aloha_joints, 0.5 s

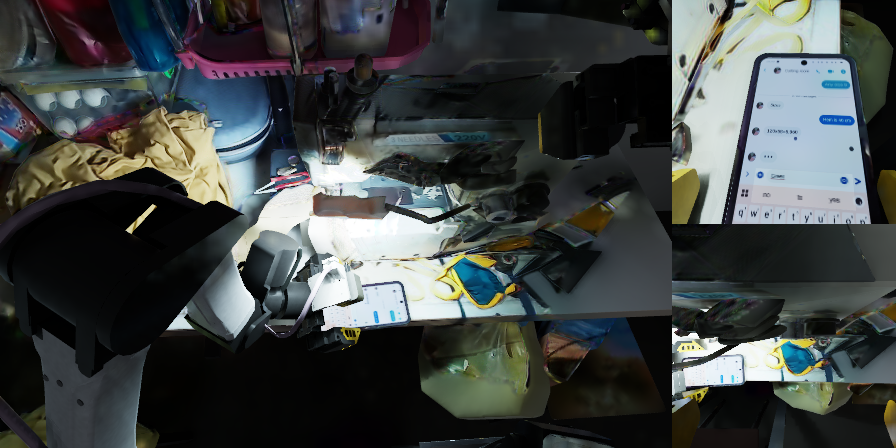R joints -12 77 98 -83 -6 -11, 277 -271 396, 48 0 -88, 1 -100 0, 94. L joints -32 126 33 47 39 35, 252 -49 23, 12 -82 -56, -99 -13 -3, 93. Camera 49 -2 649, 49 -5 -87, -6 -100 3
[-0.560, 2.203, 0.570, 0.826, 0.685, 0.614, 0.99, -0.214, 1.344, 1.707, -1.450, -0.101, -0.192, 1.00]

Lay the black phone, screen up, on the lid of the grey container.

[-0.390, 2.335, 0.494, 1.017, 0.900, 0.694, 1.00, -0.214, 1.344, 1.707, -1.450, -0.101, -0.192, 1.00]
